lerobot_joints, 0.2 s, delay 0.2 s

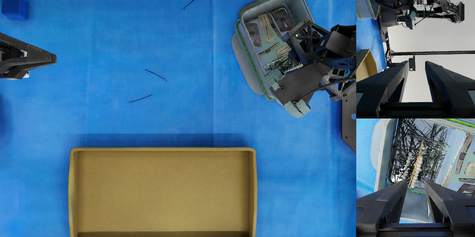R joints -26 -13 50 0 53 -66, 105 -264 78, 0 -1 -100, 77 64 0, 17. L joints 53 -25 75 59 -67 -124, 96 189 228, 2 -100 0, 0 0 100, 18. Camera 3 0 699, 0 -2 -100, 0 -100 2
{"right_j1.pos": -26.5, "right_j2.pos": -13.2, "right_j3.pos": 50.1, "right_j4.pos": 0.3, "right_j5.pos": 53.1, "right_j6.pos": -66.4, "right_grip.pos": 29, "left_j1.pos": 52.8, "left_j2.pos": -25.4, "left_j3.pos": 75.5, "left_j4.pos": 59.0, "left_j5.pos": -66.9, "left_j6.pos": -123.5, "left_grip.pos": 31}

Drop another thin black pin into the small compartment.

{"right_j1.pos": -30.1, "right_j2.pos": 0.3, "right_j3.pos": 26.9, "right_j4.pos": 0.5, "right_j5.pos": 59.3, "right_j6.pos": -70.0, "right_grip.pos": 39, "left_j1.pos": 52.8, "left_j2.pos": -25.4, "left_j3.pos": 75.5, "left_j4.pos": 59.0, "left_j5.pos": -66.9, "left_j6.pos": -123.5, "left_grip.pos": 32}
